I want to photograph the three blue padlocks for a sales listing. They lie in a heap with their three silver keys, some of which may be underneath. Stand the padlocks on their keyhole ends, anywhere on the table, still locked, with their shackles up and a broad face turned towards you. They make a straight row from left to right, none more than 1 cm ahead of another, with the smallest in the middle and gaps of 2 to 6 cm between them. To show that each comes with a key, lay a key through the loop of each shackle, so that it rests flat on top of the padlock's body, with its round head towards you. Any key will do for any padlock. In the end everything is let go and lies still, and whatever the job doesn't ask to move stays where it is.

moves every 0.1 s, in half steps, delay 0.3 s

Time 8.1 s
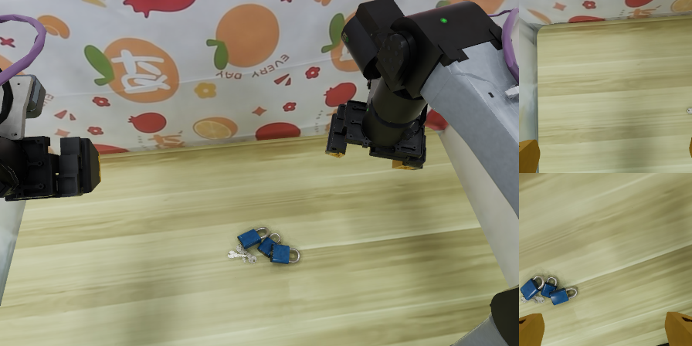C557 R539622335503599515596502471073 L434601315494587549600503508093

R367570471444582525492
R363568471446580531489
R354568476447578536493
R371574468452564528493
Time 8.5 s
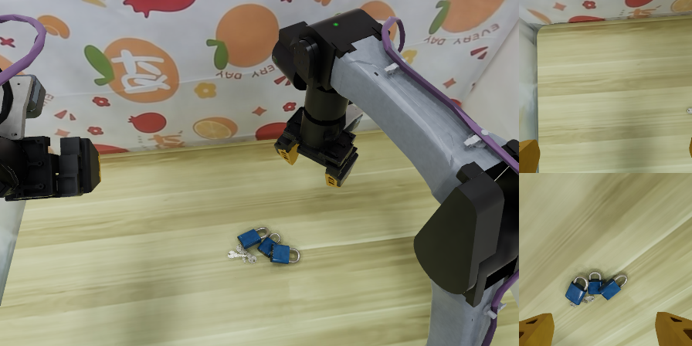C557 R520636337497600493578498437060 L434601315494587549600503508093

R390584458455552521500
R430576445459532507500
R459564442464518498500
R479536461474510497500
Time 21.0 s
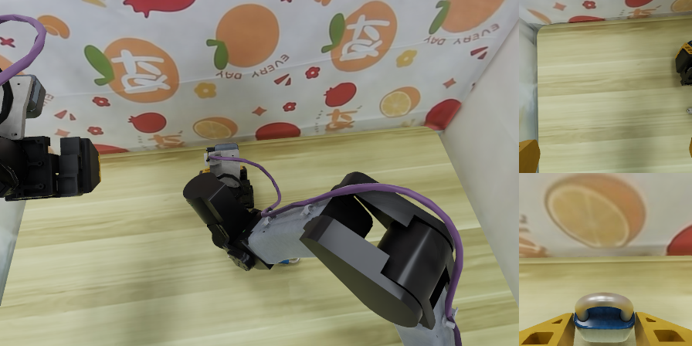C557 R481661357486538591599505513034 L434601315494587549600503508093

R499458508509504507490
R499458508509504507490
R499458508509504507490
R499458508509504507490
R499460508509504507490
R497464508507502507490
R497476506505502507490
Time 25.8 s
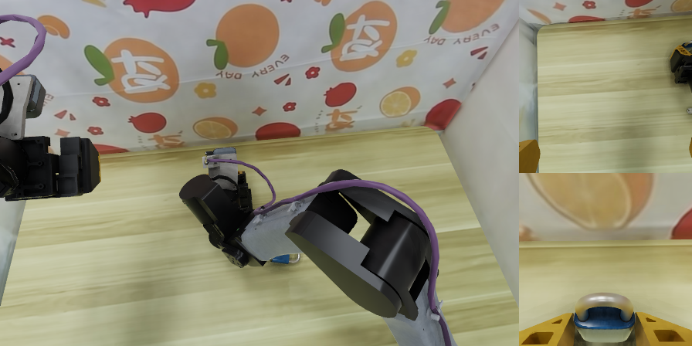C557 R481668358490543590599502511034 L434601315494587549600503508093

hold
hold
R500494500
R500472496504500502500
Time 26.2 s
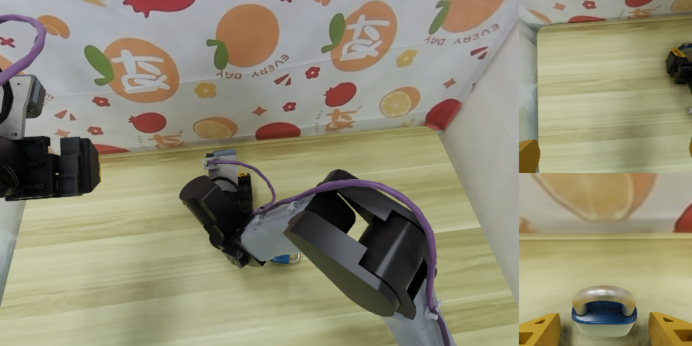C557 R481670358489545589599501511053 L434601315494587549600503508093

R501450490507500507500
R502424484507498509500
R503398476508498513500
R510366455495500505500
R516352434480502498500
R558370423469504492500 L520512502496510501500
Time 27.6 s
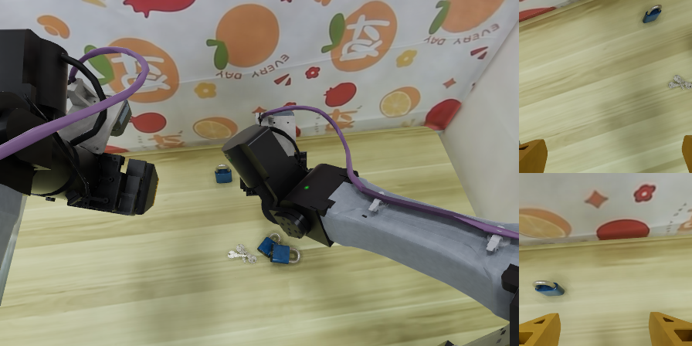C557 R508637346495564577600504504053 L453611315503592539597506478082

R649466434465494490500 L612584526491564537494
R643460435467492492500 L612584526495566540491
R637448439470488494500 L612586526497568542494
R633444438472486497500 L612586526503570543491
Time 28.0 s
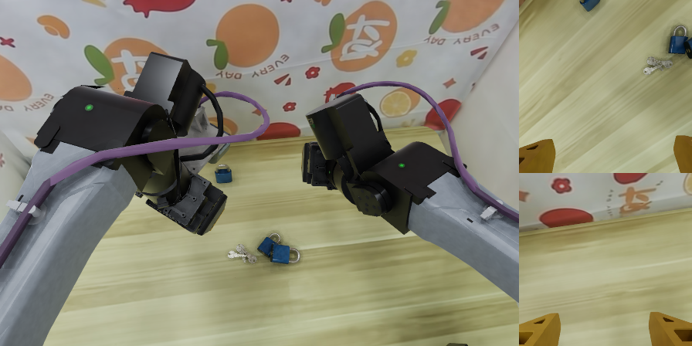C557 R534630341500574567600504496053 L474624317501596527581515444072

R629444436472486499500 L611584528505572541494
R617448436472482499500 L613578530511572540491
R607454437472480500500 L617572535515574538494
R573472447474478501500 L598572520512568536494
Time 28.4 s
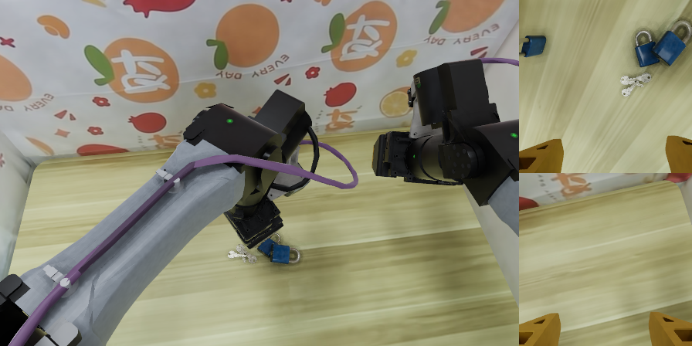C557 R560623336504584555599502488053 L495639319493597524551524417061

R548488456476478501500 L576576505506560535500
R511498463484478502500 L537564493500540530500
R491496473492480501500 L512554485499526526500
R486496480496484500500 L497530492500514518500
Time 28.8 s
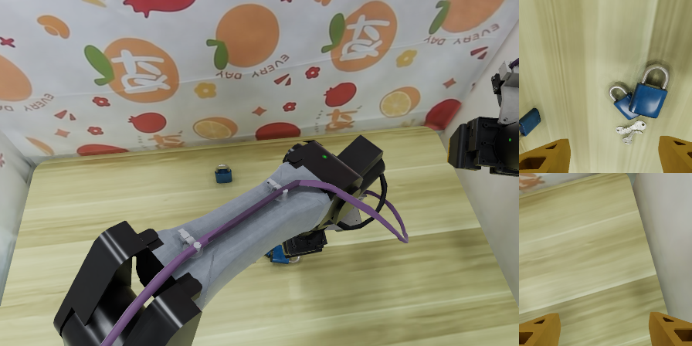C557 R581615331506589546599501485053 L513653320487595529513531406053

R488492484498488500500 L488518497500508514500
R489492489500490500500 L484516498498506514500
R491490491502492500500 L484518496498504514500
R491492491502492500500 L484516496498504514500
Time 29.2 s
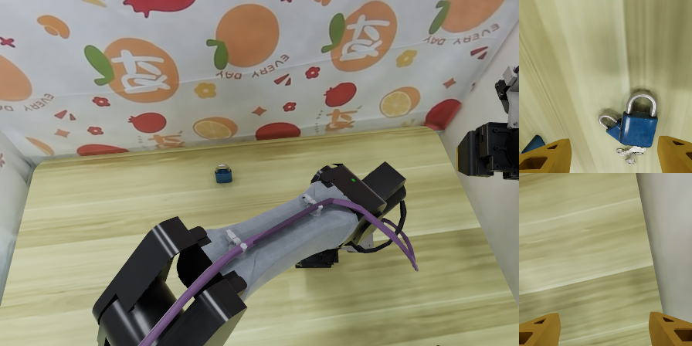C557 R582616328503591540600501491053 L517659318484594531499531405052

R491492491500492500500 L484518496498504514500
R493492491500492498500 L484518496498504514500
R493492491500492498500 L484518496496504514500
R493492491502492498500 L484518496496504514500
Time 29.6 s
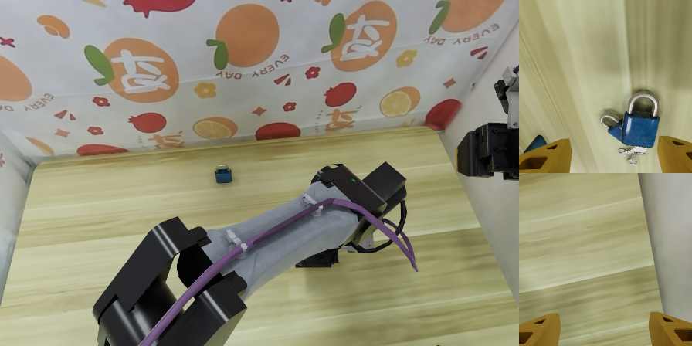C557 R582615328502591540600502491054 L517659318484593532498532405052

R493492491502492498500 L485518494496504514500
R493492491502494498500 L485516494497502512500
R493492491502494498500 L485516494497502512500
R493492491502494498500 L485516494499502512500
R493492491502494500500 L485516494499502512500
R493492491502494500500 L484516496497502512500
R493492491502494500500 L484516496497502512500
R493492491502494498500 L485516494497502512500
R493492491 L485516494497502512500
R493492491 L485516494497502512500
R493492489 L485516494497502512500
R495492489 L485516494497502512500
R495494491 L485514494499502512500
R495492491 L487510494499502510500
R495492491 L489506495499502508500
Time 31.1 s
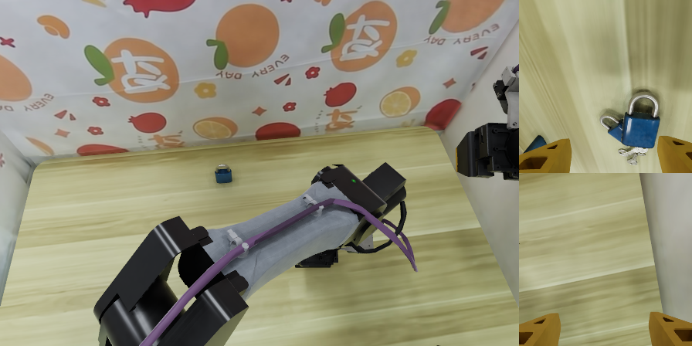C557 R582615328501592540600502493054 L517660318483593532497532405052

R495492491 L493502495497502506500
R495492491 L495502495497502506500
R495492491 L495502495497502506500
R495494491 L495502495497502506500
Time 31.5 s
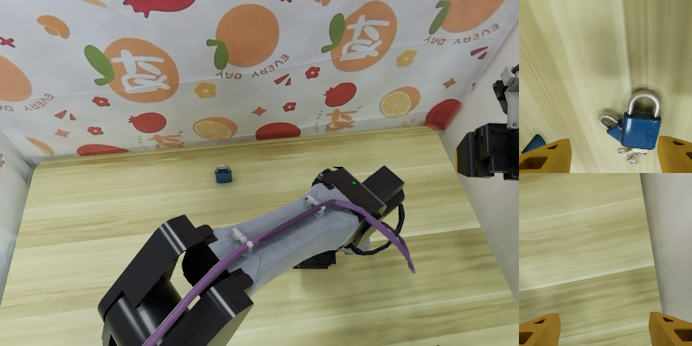C557 R582615328501592540600502493054 L516661319481593532497532405052

R495494493 L495500495
R497496496 L495498495
R496500498 L495498495
L495498495
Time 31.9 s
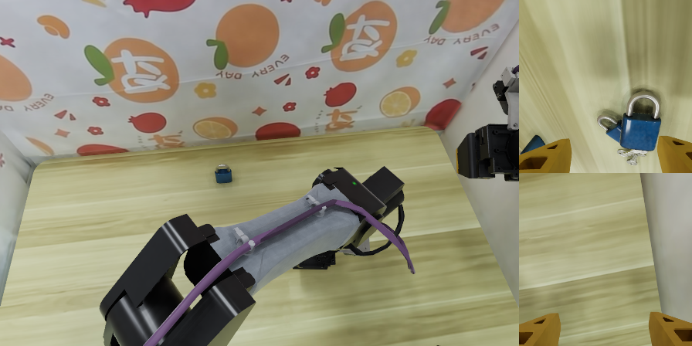C557 R582615328502591541600501494054 L516662318480593531496531405052

L495498495
L495518489495504507500
L496534485493504511500
L496540483491504511500
L494540483491504511500
L494534487493502509500
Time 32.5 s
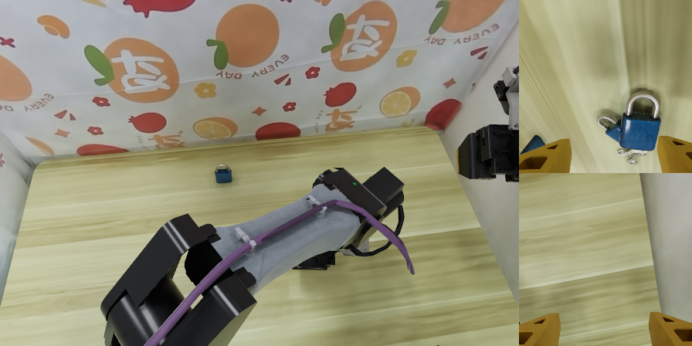C557 R582614327502591541600501494054 L516663318479593531495531405052

L495528489493502507500
L495526491495502507500
L495518493496502503500
L495516493496502503500
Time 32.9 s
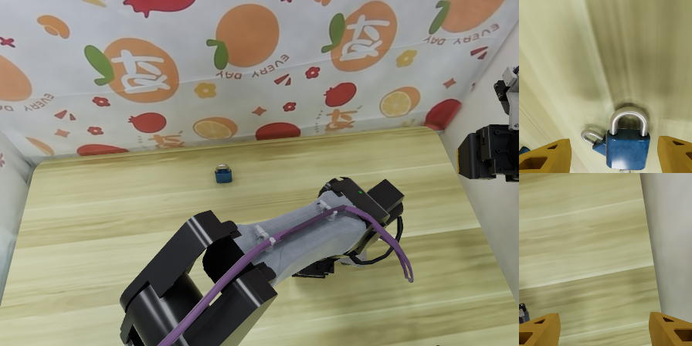C557 R582614327501591541600501494054 L516668316475593527492526404052

L495516493496500503500
L497520494495500505500
L495522493495500505500
L497516496
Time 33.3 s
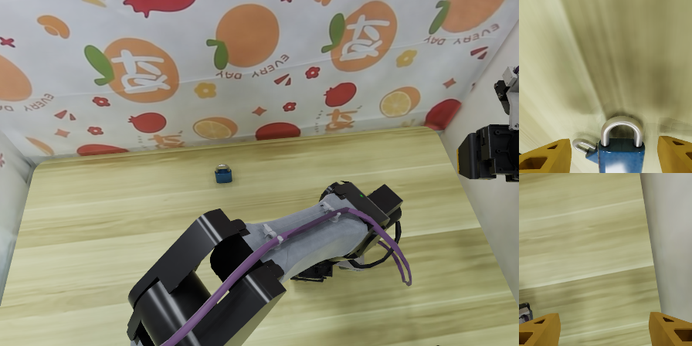C557 R582614327501591541600501494054 L515671316473593526491524403052

L499508496
L499508496
L499508496
L499508496
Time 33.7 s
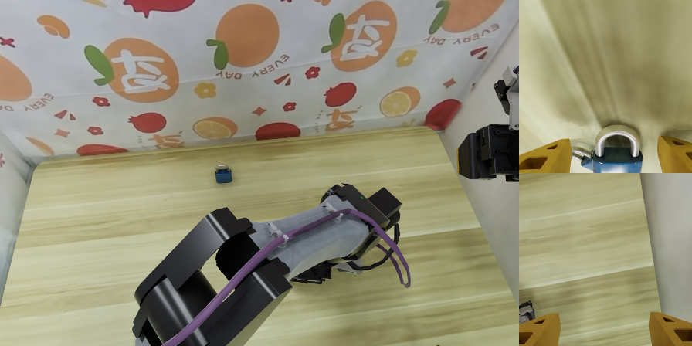C557 R582614327501591541600501494054 L515673315471592525490523403052

L499508496
L499508496
L499508496
L499508496498500500491
L499508496498500500491
L498508498498498500488
L498508502498498500492
L498508502500498498494
L500506502
L500506502
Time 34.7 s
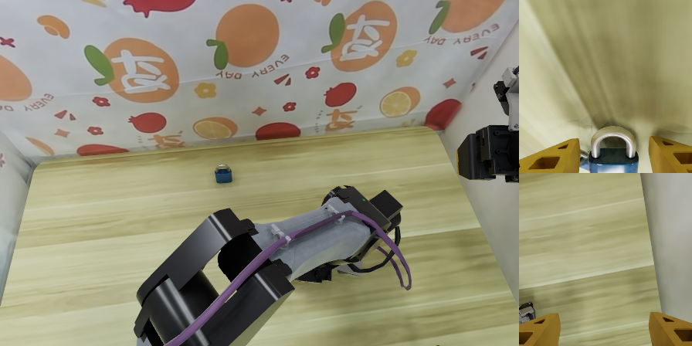C557 R581614327501591541600501494054 L515673314470592525489522403038

L500506504
L500506504
L500506502500498498491
L500506502500498498491
L500506504500498498482
L500504504500498498482
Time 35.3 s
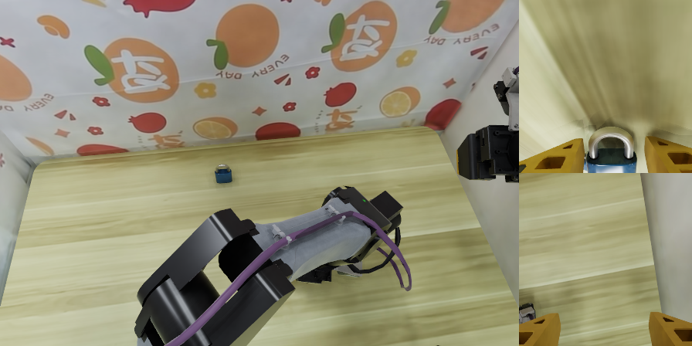C557 R581614327501591541600501494054 L514673314470592524489522403033

L500504504500498498491
L500504504500498498491
L500504504500498498491
L500506502
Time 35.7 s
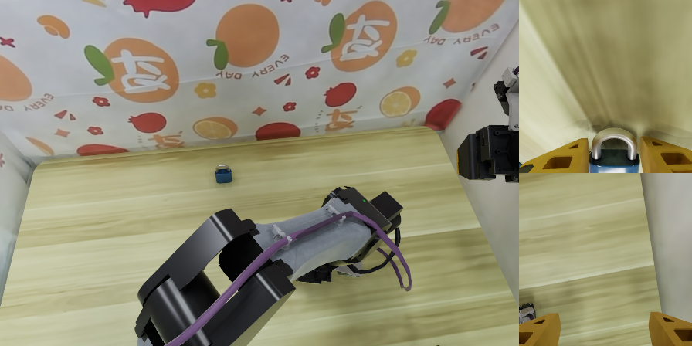C557 R581614327501591541600501494054 L514673314470592524489522403029

L502504502
L502504502
L502504502
L502504502
L502504502
L502504502
L504484499499496496490
L508462497499496496490
L506440497486470484490
L506418497473442472490
L504412500465416457490
L492418499458402450490
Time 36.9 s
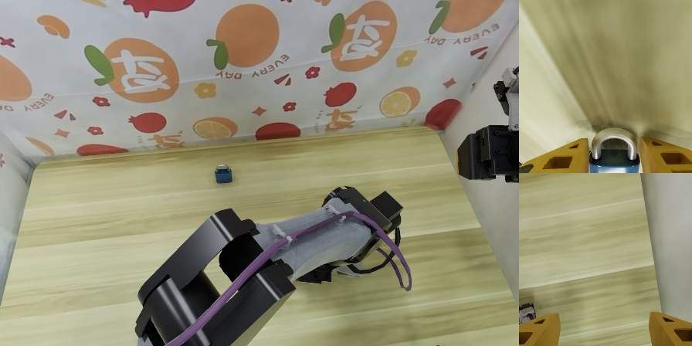C557 R581614327501591541600501494054 L515673314470592523490521403029

L489436493455398444490
L501442490456400436490
L516440500467400425490
L525434509478400417490
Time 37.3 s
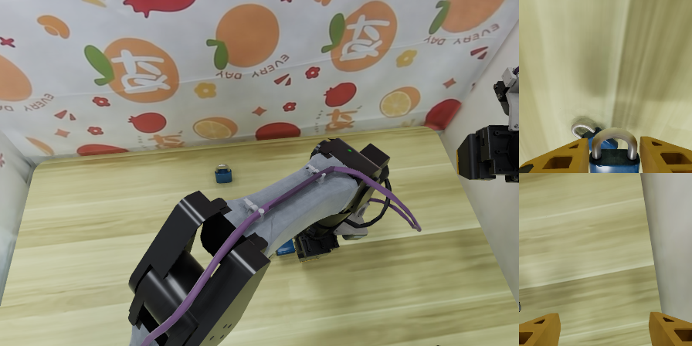C557 R581614327501591541600501494054 L515665318484599502529507404029

L537424525498402407490
L551412547514402401490
L558410566533404397490
L560406582545406397490
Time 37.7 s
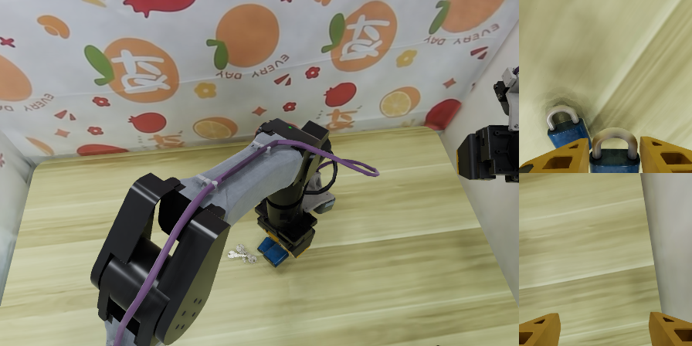C557 R581614327501591541600501494054 L511666316514597482570477432029

L559402596561410399490
L558388614575412403490
L555372628596414409490
L546368633611412419490
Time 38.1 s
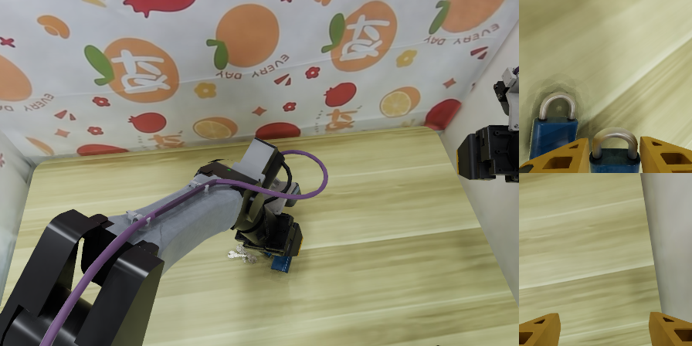C557 R581614327501591541600501494054 L512667316548588504584455468029

L534366629625408435490
L520366628635404448490
L508366630643402470490
L492366626647398488490
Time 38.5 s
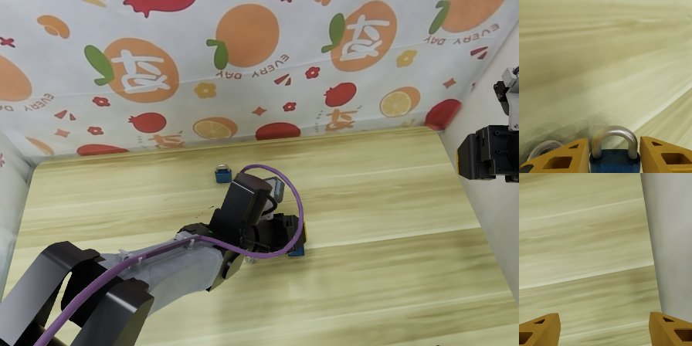C557 R581614327501591541600501494054 L517666325561566543578440482029

L477366618637398517490
L464366612622398541490
L454378611588406557490
L449386602557416562490
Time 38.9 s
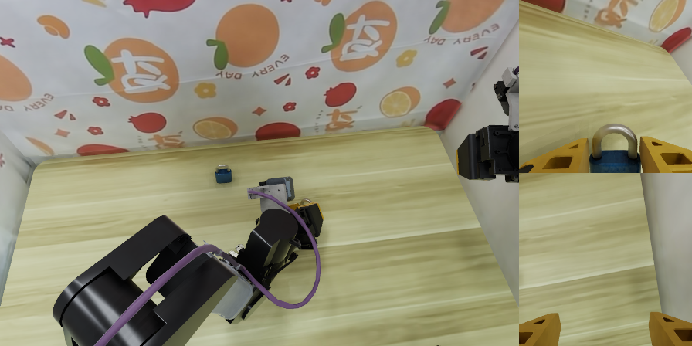C557 R581614327501591541600501494054 L523663339545531584582448476029

L453400587535434543490
L463422572521452527490
L466448544512468514490
L476460527507480505490
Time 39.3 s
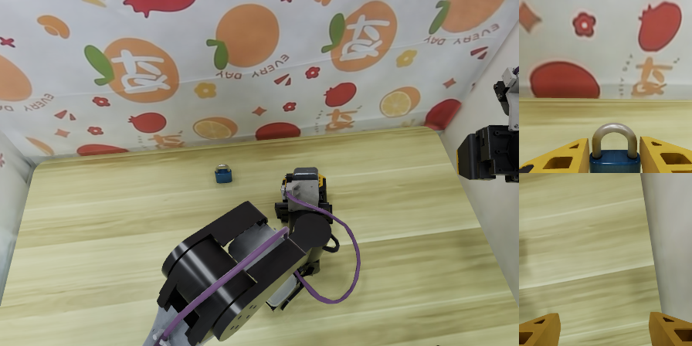C557 R581614327501591541600501494054 L522659356505503600599486495028

L486456516510490497490
L492446515513494492490
L496442516515494490490
L496442516516494488490
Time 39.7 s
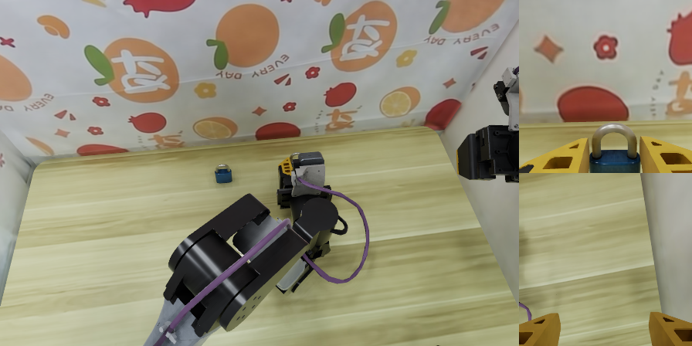C557 R581614327501591541600501494054 L518657361491501600600499509028

L496442516516496488490
L496442516516496488490
L496442516516496488490
L496442516516496486490
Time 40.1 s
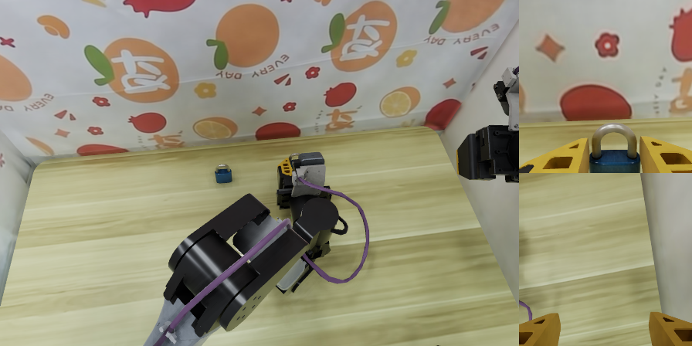C557 R581614327501591541600501494054 L518658361490502599599501510028

L498442516516496486490
L498442516516496486490
L496442516516496486490
L498442516516496486490
L496442516516496486490
L496442516516496486490
L496442516516496486490
L496442516516496486490
L498442516516496486490
L498444514514496488490
L499452508514498488490
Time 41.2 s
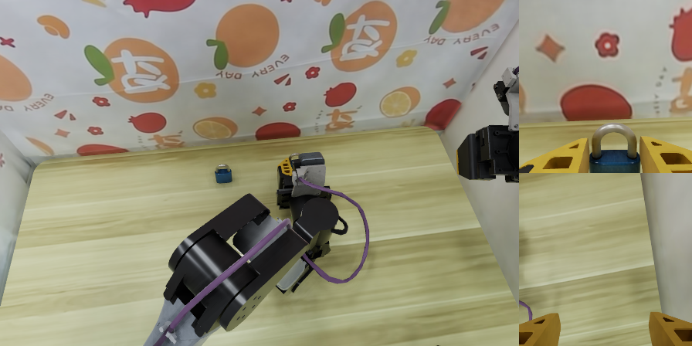C557 R581614327501591541600501494054 L518658361490502599599501510028

L498456504511498489490
L498456504511498489490
L498458504511498489490
L500458504511498489490
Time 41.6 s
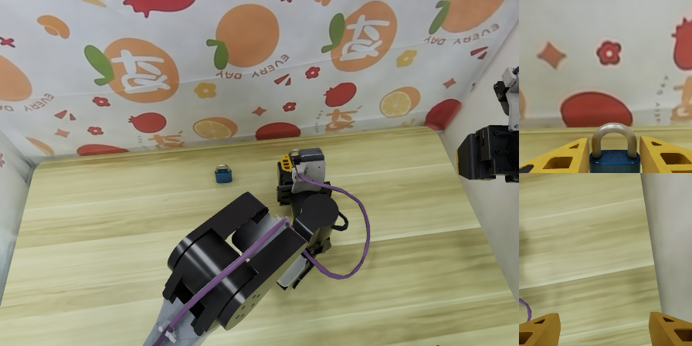C557 R581614327501591541600501494054 L518656362489500599599500511028

L500458504511498489490
L500458504511498489490
L500458504511500489490
L500458504511500489490
L500460504511500491490
L500462504509500491490
L500462504509500491490
L500464504509500491490
L501464504509500491490
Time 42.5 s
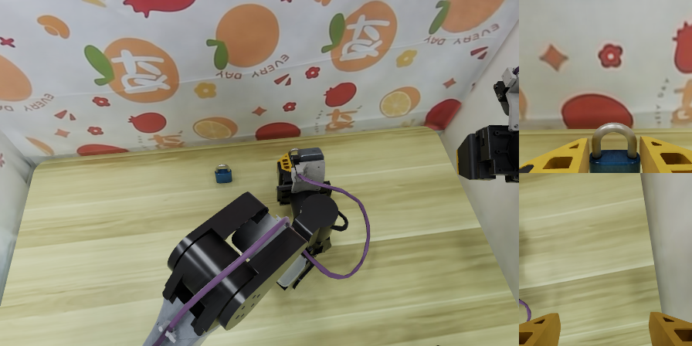C557 R581614327501591541600501494054 L518655362488499599599499512028

L500464504509500491490
L500464504509500491490
L500464504509500491490
L500464504509500491490
L500464504509500491490
L501466504507500493490
L501468504507500495490
L502472502505500495490
L502474500505500495490
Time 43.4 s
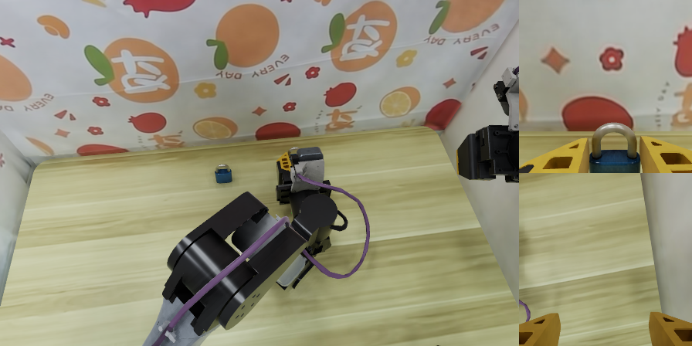C557 R581614327501591541600501494054 L517655363488498599599498512028

L502476500504500497490
L502476500504500497490
L502496500502500498490
L502516500500500502490
L502518500
L502534498495500505490
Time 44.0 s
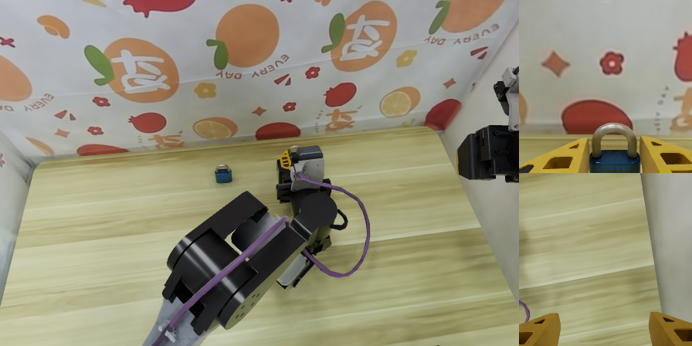C557 R581614327501591541600501494054 L517654363488497599599497512028

L500550498491500507490
L500562498489502507490
L500560498489502507490
L500556498489502509490
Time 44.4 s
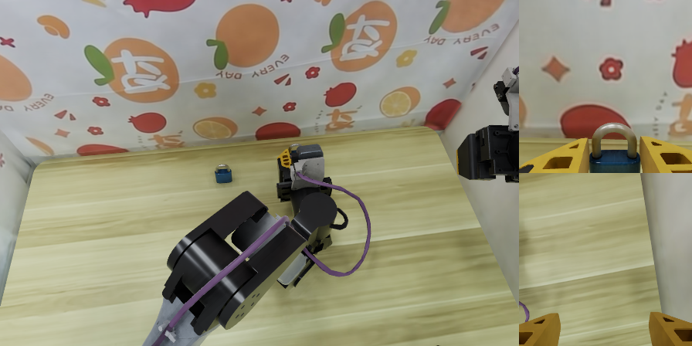C557 R581614327501591541600501494054 L518653363488496599599495512028

L500554498487502510490
L500554498486502512490
L502558498489500511490
L502562498491500511490
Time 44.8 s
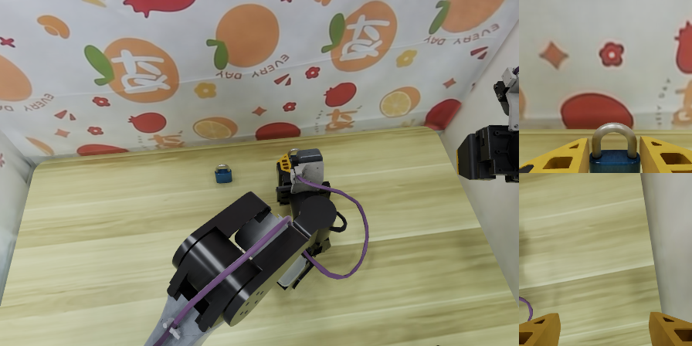C557 R581614327501591541600501494054 L517656363488498599599498512028

L500564498493502509490
L499552496495502509490
L499536496497500506490
L500524498
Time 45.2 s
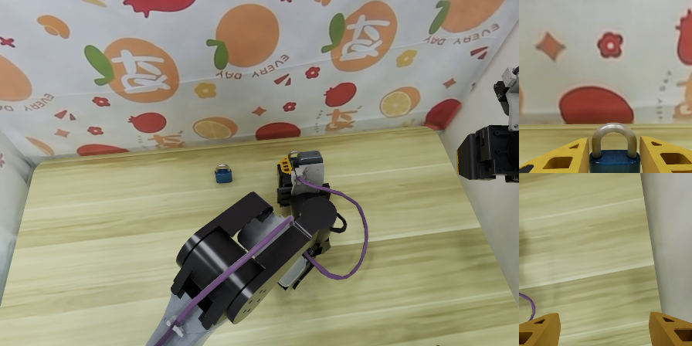C557 R581614327501591541600501494054 L518660363488499599599499512028

L500522498
L500526496495502505490
L500528496495502505490
L500530496495502505490
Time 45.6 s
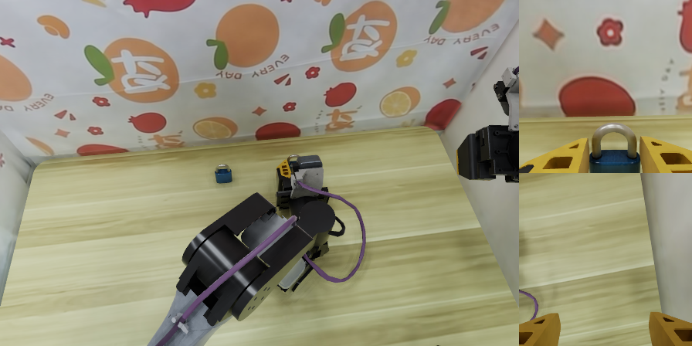C557 R581614327501591541600501494054 L518662363488499599599500512028

L500530496495502505490
L500530496495500505490
L500530496493500505490
L500530496493502505490
L499530496493502505490
L500530496493502505490
L500530496493500505490
L500530496493500505490
L499530496493502505490
L500530496493502505490
L499530496493500505490
L499530496493500505490
L499530496493502505490
L500530496493502505490
L500530496493502505490
L499530496493500505490
L500530496493502505490
L500530496493502505490
L499534496493500507490
L500538496493502507490
L500538496493502507490
L500538496493502507490
L499538496493500507490
L500536496493502507490
L500530496493502505490
L500522498496502503490
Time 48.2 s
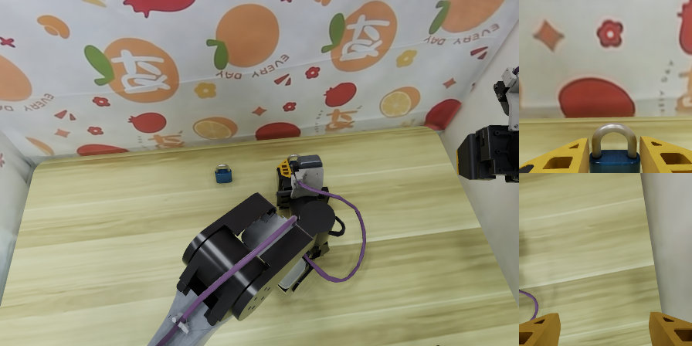C557 R581614327501591541600501494054 L518662363488499599599500512028

L500520498
L500520498
L500520498
L500520498
L500520498
L500520498
L500520498
L500520498496500503490
L500518498495500505490
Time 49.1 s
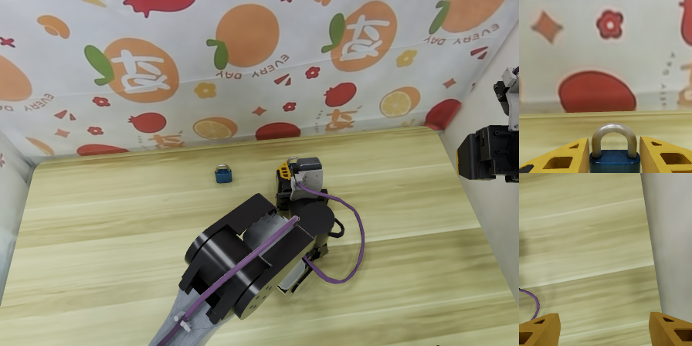C557 R581614327501591541600501494054 L517664363488500599599501512028

L500518498495500505490
L498520498493500505490
L498518498493500505490
L498518498493500505490
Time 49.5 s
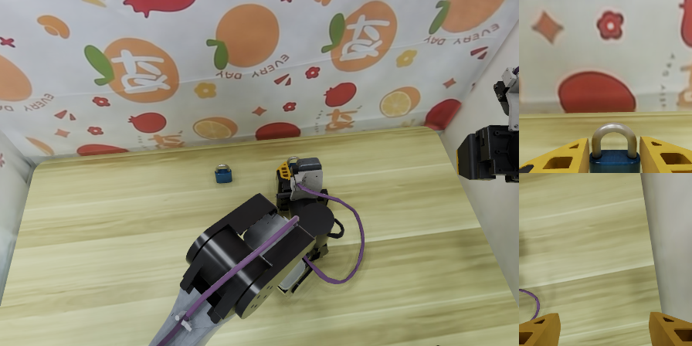C557 R581614327501591541600501494054 L517664363488499599599500512028

L498518498493500505490
L498518498493500507490
L498518498493500507490
L498520498493500505490
L498520498493500505490
L498518498493500505490
L498520498493500507527
L498518498493500507527
L498518498493500505518
L500514498495500505500
L500512498496500503500
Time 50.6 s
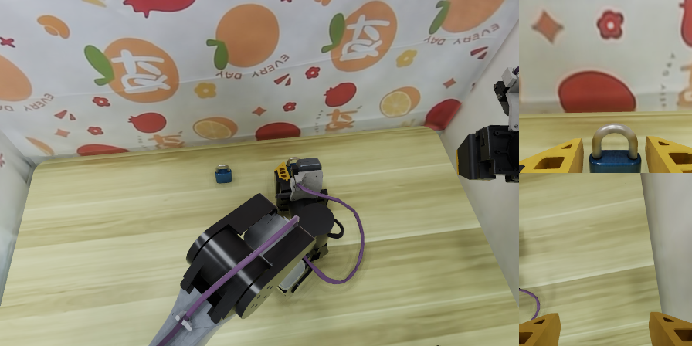C557 R581614327501591541600501494054 L517664363488499599599500512045

L500510498496500503500
L501486494492500503500
L501464490488502500500
L502438484497502494500
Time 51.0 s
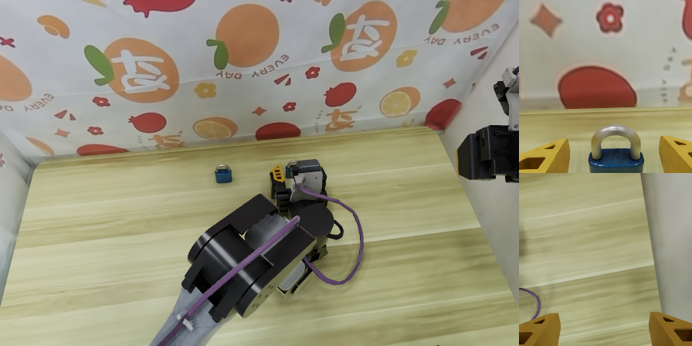C557 R581614327501591541600501494054 L517665363488500599599501512054

L502408480508504485500
L506392465493502493500
L508388449475502505500
L506392434493508527500
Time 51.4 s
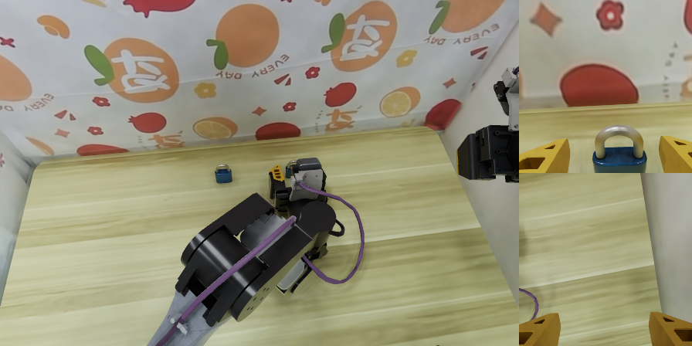C557 R581614327501591541600501494054 L517663362488503599599503512054

L503412424517512544500
L488476416519524555500
L482498417518532553500
L487490424504540579500
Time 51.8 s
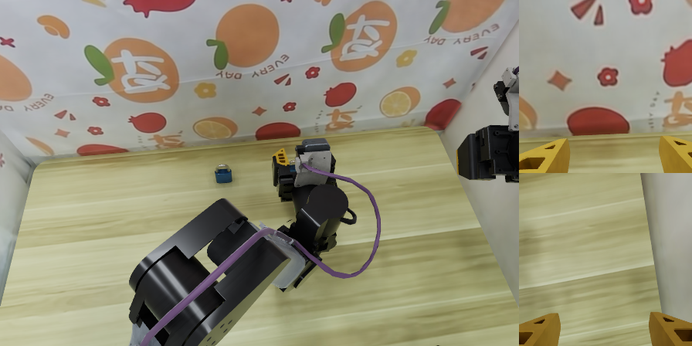C557 R581614327501591541600501494054 L518645357491503600600504509054

L497472429492544610500
L500458434467540617500
L500466437443530614500
L492506435413516598500
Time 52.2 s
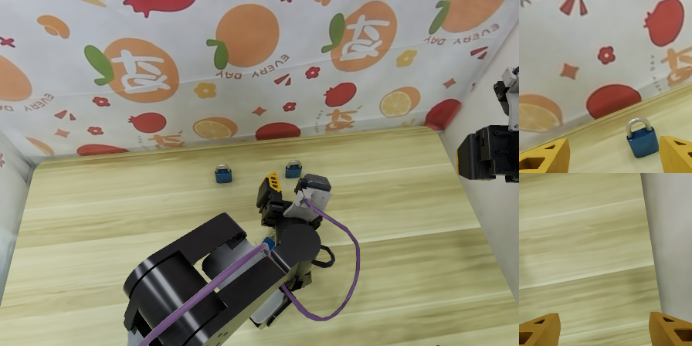C557 R581614327501591541600501494054 L513651345504504600592540495054

L487552430386506589500
L474576416363494578500
L458566402349482564500
L447546389337466544500
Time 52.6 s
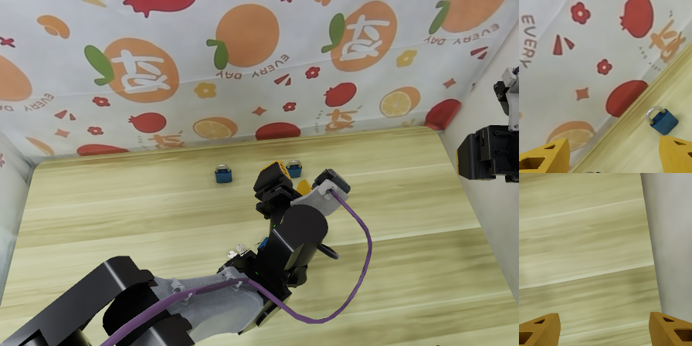C557 R581614327501591541600501494054 L514640341510522597567570477054

L437544375327454533500
L424560364314442523500
L410568352305430516500
L402576353309420512500
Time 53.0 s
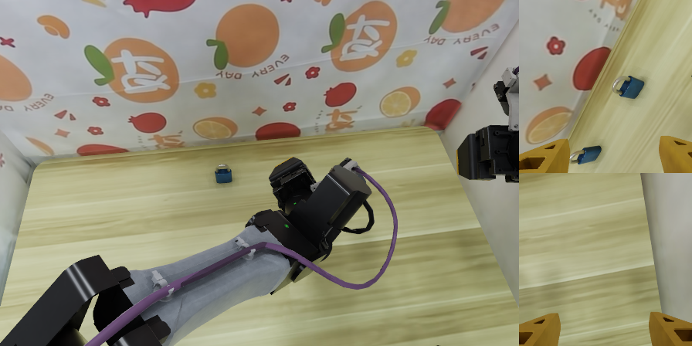C557 R581614327501591541600501494054 L517644339503558581553568449054

L408578353318414507500
L420576363351428512500
L433566375387446516500
L456528386425470517500
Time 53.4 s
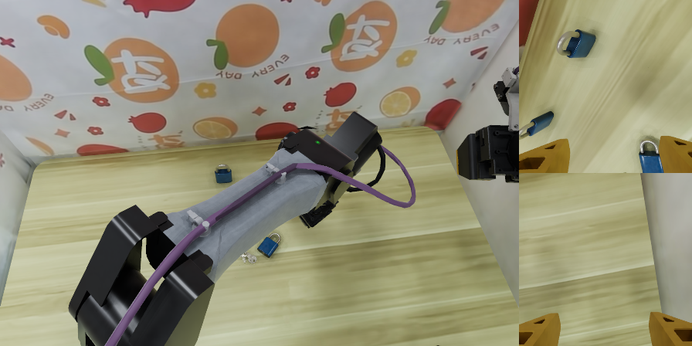C557 R581614327501591541600501494054 L515652335492593536563533429054

L479490413456486511500
L492470438475492507500
L492472451481496506500
L490476454483498508500
